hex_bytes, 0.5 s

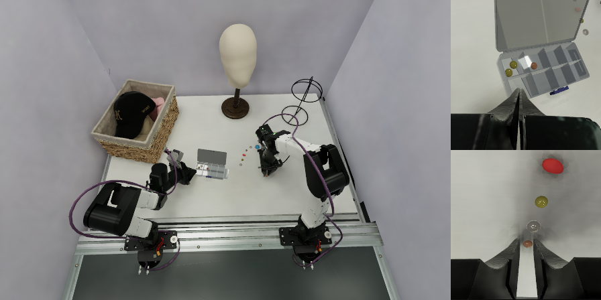R 187 931 454, -2 99 10, 100 1 8, 16. L -141 905 450, 59 32 74, 79 -38 -48, 0. Camera 945, 0 85 53, 100 0 0

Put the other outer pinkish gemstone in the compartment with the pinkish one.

83977E5E4808838847FFF7FC7FE802800800800FFF
